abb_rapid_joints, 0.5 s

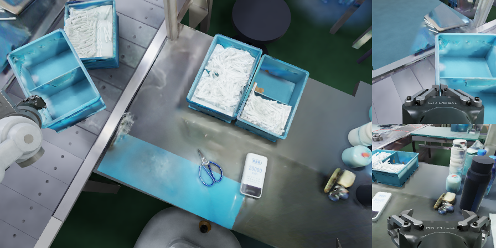R joints -120 73 70 135 21 -31 -38, 308 -328 174, 80 25 -55, 29 -96 -2, 102. L joints 13 35 57 -122 -130 -2 -44, 270 687 220, 38 59 -71, 84 -54 0, 4. Camera 207 144 990, 24 11 -97, 44 -90 0
T_ROB_R: MoveAbsJ [-119.5,72.5,70.3,134.6,20.8,-31.3,-38.3], vmax, fine, tool0;
T_ROB_R: g_MoveTo 101.8;
T_ROB_L: MoveAbsJ [13.2,34.6,57.3,-121.6,-130.0,-2.4,-44.4], vmax, fine, tool0;
T_ROB_L: g_MoveTo 4.0;

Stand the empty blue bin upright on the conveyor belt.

T_ROB_L: MoveAbsJ [16.6,35.1,69.1,-112.2,-130.4,-10.2,-32.1], vmax, fine, tool0;
T_ROB_L: g_MoveTo 0.0;
